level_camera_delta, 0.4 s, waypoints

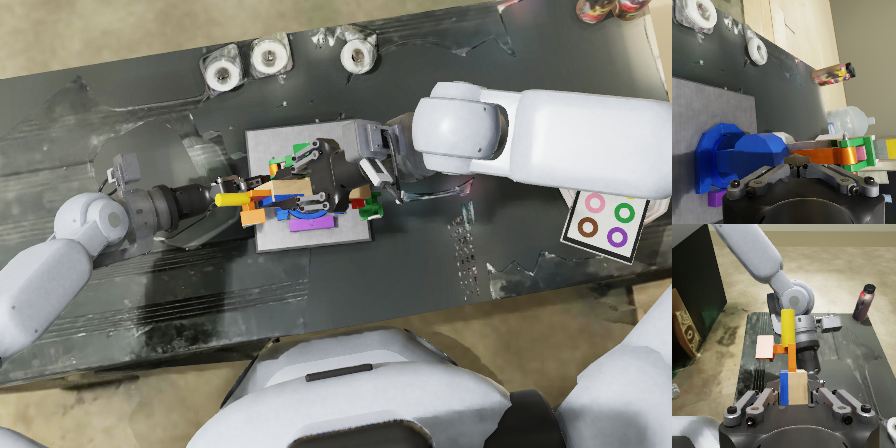R -82 1103 218, -73 67 -10, -16 -3 99, 27. L -97 1321 287, 83 45 34, 48 -88 -2, 0. Camera 1500, 0 99 16, 100 0 0

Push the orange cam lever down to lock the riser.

R497501500501500494515 L453474480507504501527
